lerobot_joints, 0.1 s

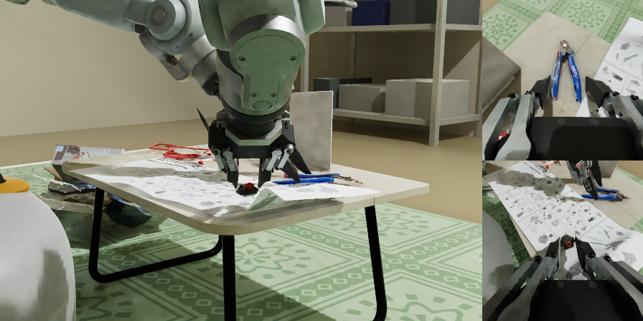R joints -31 11 -46 106 46 1 -16, 360 -206 35, 39 63 -67, 85 -52 1, 25. L joints 6 -66 57 -84 -66 32 -13, 517 -115 14, 40 -53 -75, -80 -60 0, 60. Camera -53 -805 198, 55 82 -18, 83 -56 0
{"right_j1.pos": -30.7, "right_j2.pos": 11.0, "right_j3.pos": -46.2, "right_j4.pos": 106.2, "right_j5.pos": 45.5, "right_j6.pos": 1.4, "right_j7.pos": -15.7, "right_grip.pos": 27, "left_j1.pos": 6.2, "left_j2.pos": -65.8, "left_j3.pos": 57.0, "left_j4.pos": -84.2, "left_j5.pos": -66.1, "left_j6.pos": 31.5, "left_j7.pos": -12.8, "left_grip.pos": 65}

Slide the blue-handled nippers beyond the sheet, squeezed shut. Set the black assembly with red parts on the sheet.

{"right_j1.pos": -30.7, "right_j2.pos": 11.0, "right_j3.pos": -46.2, "right_j4.pos": 106.2, "right_j5.pos": 45.5, "right_j6.pos": 1.5, "right_j7.pos": -15.7, "right_grip.pos": 0, "left_j1.pos": 5.8, "left_j2.pos": -65.9, "left_j3.pos": 57.2, "left_j4.pos": -83.8, "left_j5.pos": -66.5, "left_j6.pos": 31.8, "left_j7.pos": -12.3, "left_grip.pos": 72}
